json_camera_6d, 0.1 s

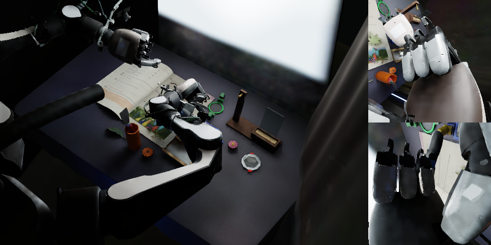R 55 -25 1367, 30 66 69, -24 75 -61, 29, tips 22 96 74, 24 43 81, 9 71 10, 26 66 -2, 39 65 -17. L -124 -218 1260, 28 41 87, 81 38 -44, 88, tips 34 -121 79, 29 -6 84, 25 -66 19, 40 -65 2, 52 -63 -12. Camera 1119, 0 -62 -79
{"right": {"position": [0.055, -0.025, 1.367], "rotation": [0.921, -0.017, -0.388, -0.243, 0.753, -0.611], "gripper": 0.029, "thumb": [0.022, 0.096, 0.074], "index": [0.024, 0.043, 0.081], "middle": [0.009, 0.071, 0.010], "ring": [0.026, 0.066, -0.002], "little": [0.039, 0.065, -0.017]}, "left": {"position": [-0.124, -0.218, 1.260], "rotation": [0.511, -0.829, 0.229, 0.813, 0.379, -0.442], "gripper": 0.088, "thumb": [0.034, -0.121, 0.079], "index": [0.029, -0.006, 0.084], "middle": [0.025, -0.066, 0.019], "ring": [0.040, -0.065, 0.002], "little": [0.052, -0.063, -0.012]}}

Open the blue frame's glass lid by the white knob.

{"right": {"position": [0.043, -0.020, 1.367], "rotation": [0.906, -0.027, -0.422, -0.260, 0.751, -0.606], "gripper": 0.036, "thumb": [0.022, 0.095, 0.074], "index": [0.024, 0.043, 0.081], "middle": [0.009, 0.071, 0.010], "ring": [0.026, 0.066, -0.002], "little": [0.039, 0.065, -0.017]}, "left": {"position": [-0.124, -0.218, 1.260], "rotation": [0.511, -0.829, 0.229, 0.813, 0.379, -0.442], "gripper": 0.094, "thumb": [0.034, -0.121, 0.079], "index": [0.030, -0.006, 0.084], "middle": [0.025, -0.066, 0.019], "ring": [0.040, -0.065, 0.002], "little": [0.052, -0.063, -0.012]}}
